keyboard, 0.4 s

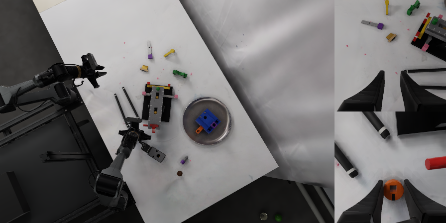R -157 1423 120, 4 97 25, 99 0 -17, 29. L -308 1235 399, 60 75 27, 41 0 -91, 23. Camera 1442, 0 99 16, 100 0 0

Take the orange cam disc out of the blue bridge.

R> a1 f2 w1 x12
